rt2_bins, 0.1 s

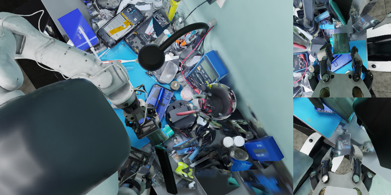R 154 -119 31, 50 26 -83, 54 -84 6, 54. L 250 -28 64, 9 -71 -70, -97 8 -21, 57. Camera 190 -96 1269, 9 13 -99, 82 -58 0

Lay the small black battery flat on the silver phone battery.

0 124 122 130 134 122 131 153 126 119 127 119 132 125 161
